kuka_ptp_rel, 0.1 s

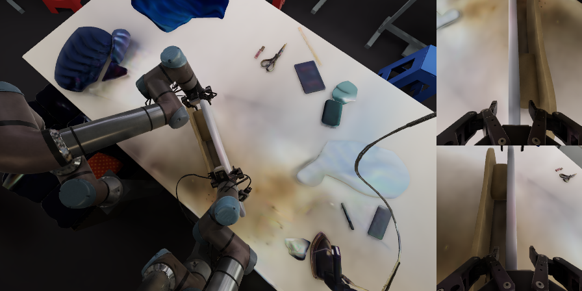R joints 89 -91 137 -160 -74 122, 463 -101 129, 39 26 -88, 83 -51 22, 63. L joints 74 -69 97 -126 -105 -74, 628 189 159, 8 -27 -96, -83 51 -21, 64. Camera 391 -103 974, 16 13 -98, 64 -76 0

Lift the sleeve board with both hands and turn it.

R: PTP_REL {A1 0.03, A2 0.15, A3 0.01, A4 -0.15, A5 -0.01, A6 0.03}
R: GRIP(63.6)
L: PTP_REL {A1 0.00, A2 0.06, A3 0.07, A4 -0.13, A5 0.00, A6 0.00}
L: GRIP(64.2)
